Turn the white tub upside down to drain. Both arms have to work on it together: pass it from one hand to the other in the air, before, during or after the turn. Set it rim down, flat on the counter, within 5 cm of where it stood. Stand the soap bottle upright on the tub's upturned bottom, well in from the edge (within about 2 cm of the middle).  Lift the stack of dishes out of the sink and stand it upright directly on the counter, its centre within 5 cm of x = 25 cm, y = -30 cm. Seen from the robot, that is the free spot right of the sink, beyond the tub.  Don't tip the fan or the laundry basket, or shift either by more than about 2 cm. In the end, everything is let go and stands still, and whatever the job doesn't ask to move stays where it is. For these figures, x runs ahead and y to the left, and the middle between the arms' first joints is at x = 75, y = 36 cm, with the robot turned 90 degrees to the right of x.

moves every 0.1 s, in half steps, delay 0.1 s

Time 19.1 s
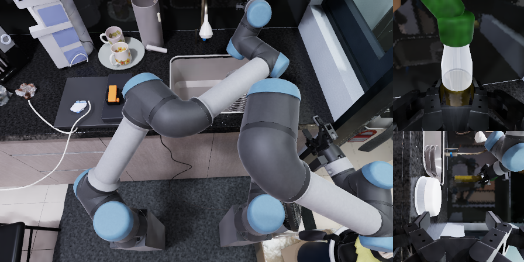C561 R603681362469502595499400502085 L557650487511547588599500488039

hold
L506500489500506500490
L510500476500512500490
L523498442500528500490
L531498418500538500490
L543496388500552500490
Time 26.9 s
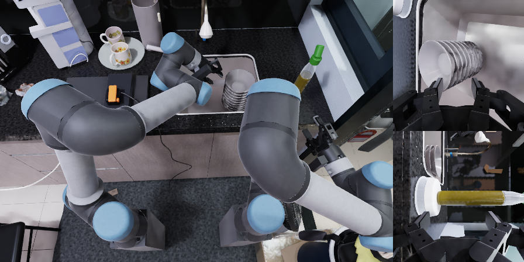C561 R603681362469502595499400502085 L522695424560579515424562480044

L533536503500494500500
L543548505500494500500
L548554507
L544552507
L540548508
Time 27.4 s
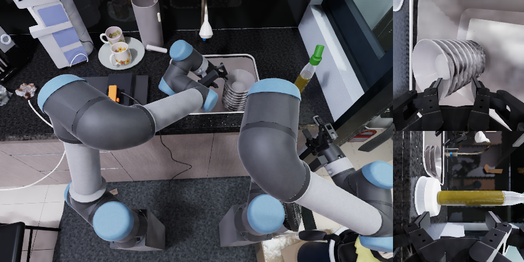C561 R603681362469502595499400502085 L529704426558579518424561477044

L540546510
L536538508
L532532507
L523520504
L517512503
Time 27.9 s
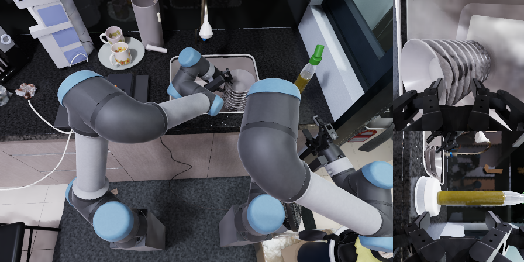C561 R603681362469502595499400502085 L536713428558579517424561477044

L510502500500500498460
L508500499500500498460
L506498499502500500460
L504500499502500500470
L504500499500500500470
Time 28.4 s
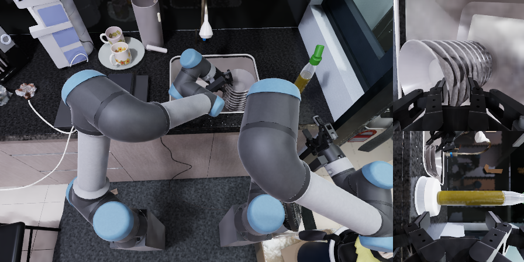C561 R603681362469502595499400502085 L537714428559579518424561477030

L504500497500500500470
L504500499
hold
hold
hold
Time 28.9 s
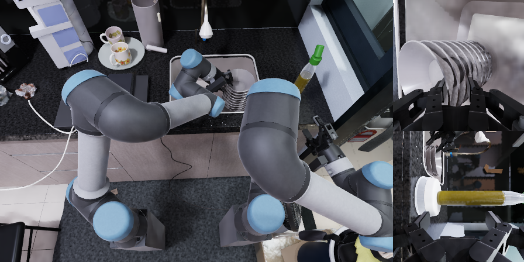C561 R603681362469502595499400502085 L537714428558579518424561477030

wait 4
L500494498
L500488498
L495470497
L495452497
L492416491
L490394489
L489372483
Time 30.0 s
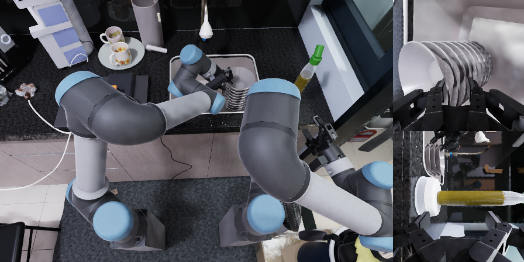C561 R603681362469502595499400502085 L536707426557580517424560476030

L491364483
L495358483
L497358484
L502360489
L507360493
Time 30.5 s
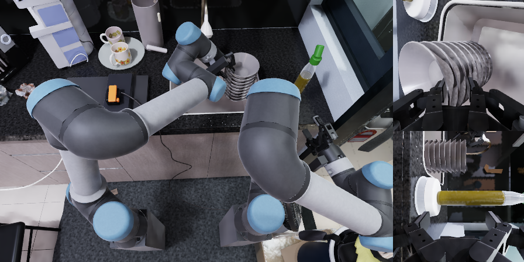C561 R603681362469502595499400502085 L535681422557580517423560476030

L518364499
L524368500
L549396504
L568420507
L595456511
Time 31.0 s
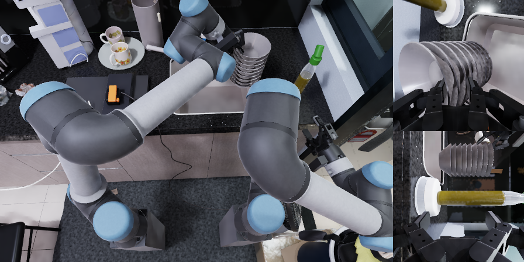C561 R603681362469502595499400502085 L541657422558580517424560476030

L607474513
L614488518
L613490524
L605490534
L599490539
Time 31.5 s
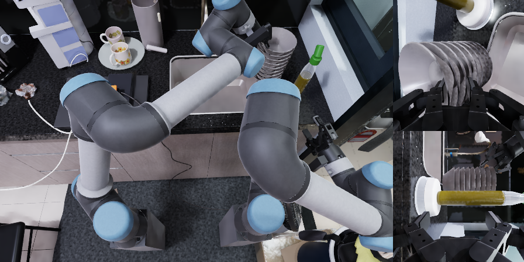C561 R603681362469502595499400502085 L565655426558580517424560477030

L591490548
L586490553
L579490560
L577488563
L566494556
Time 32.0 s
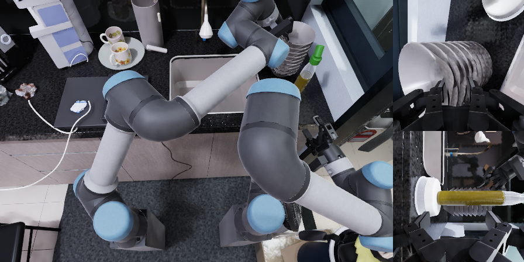C561 R603681362469502595499400502085 L585656438558580517424560477030

L556498546
L530508525
L514514514
L500514502
L500502502
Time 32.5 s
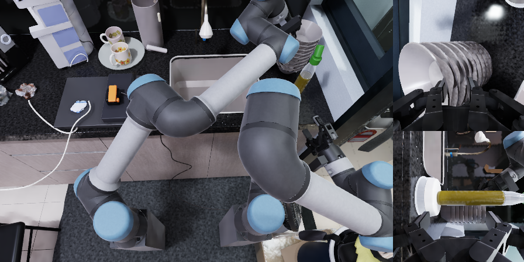C561 R603681362469502595499400502085 L594660445558580517424560476030

L498492500
L498490500
L498494500
L498498500
hold
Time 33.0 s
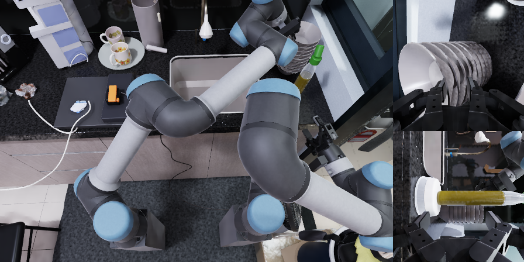C561 R603681362469502595499400502085 L595663446558579518424561477030

L498500498
hold
hold
hold
hold
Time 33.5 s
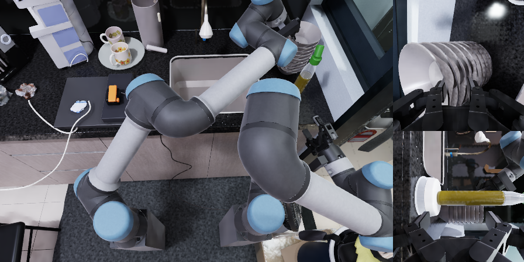C561 R603681362469502595499400502085 L595663445559579518424561477030

L498500500500500500515
L498500500500500500515
L498500500500500500515
L498500500500500500510
hold
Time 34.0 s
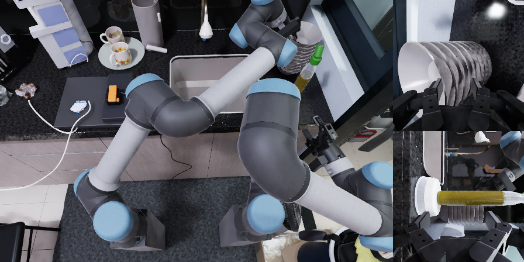C561 R603681362469502595499400502085 L595663445558579518424561477045

L498496500
L498496500
L498496500
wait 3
L496492501
L492486499
L475466494
L462448488
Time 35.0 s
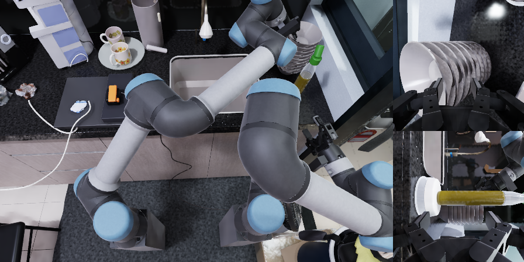C561 R603681362469502595499400502085 L594662445559579518424561477044

L445430485
L441422483
L449436486
L464454490
L481482497
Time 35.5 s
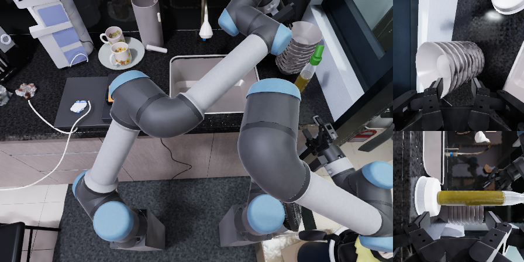C561 R603681362469502595499400502085 L583647442559579518424561477044

L492494499
hold
hold
hold
hold
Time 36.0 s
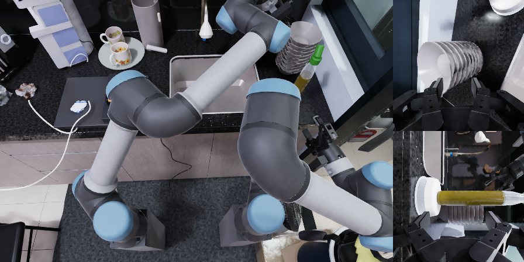C561 R603681362469502595499400502085 L581645441559579518424561477044

hold
hold
hold
hold
hold
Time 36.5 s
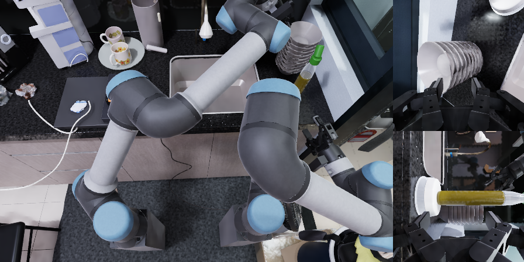C561 R603681362469502595499400502085 L581645441559579518424561477044

hold
hold
hold
hold
hold
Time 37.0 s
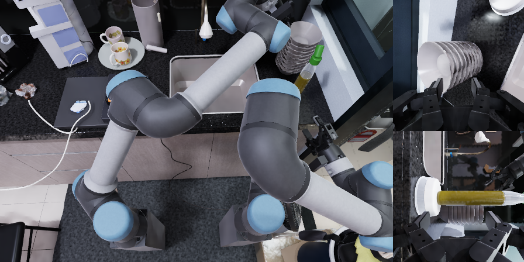C561 R603681362469502595499400502085 L581645441559579518424561477044

done
